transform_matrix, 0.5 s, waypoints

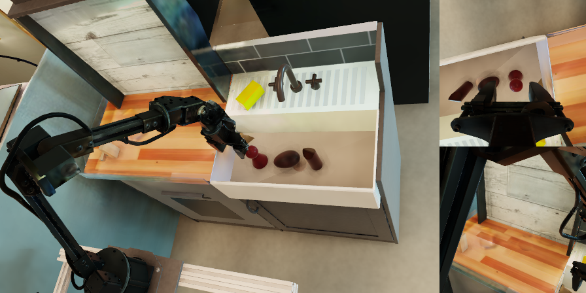R 295 -140 150, -1 0 -100, 20 98 0, 47. Camera 21 -500 792, 34 49 -80, 23 -87 -43
matrix: -0.980 0.197 -0.006 0.295 0.197 0.980 -0.003 -0.140 0.005 -0.004 -1.000 0.150; gripper: 0.047

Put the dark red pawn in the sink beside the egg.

matrix: -0.980 0.197 0.010 0.296 0.197 0.980 -0.010 -0.140 -0.012 -0.008 -1.000 0.151
